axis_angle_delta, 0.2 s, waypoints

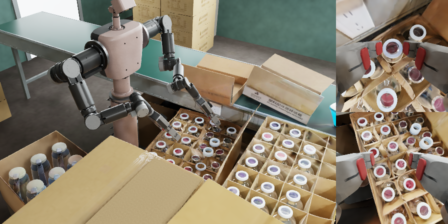R 370 -11 114, 15 55 -82, 96 -27 -1, 106. L 481 343 32, 28 47 -84, 85 -53 -2, 55. Camera 1226 -1293 1319, -47 68 -56, 83 56 0

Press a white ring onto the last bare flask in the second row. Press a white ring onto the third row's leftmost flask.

right position: 0.0 0.0 0.0; gripper: 10.6
left position: 0.2 0.3 -0.4; rotation: 0.32 -0.07 0.94 0.4; gripper: 5.4
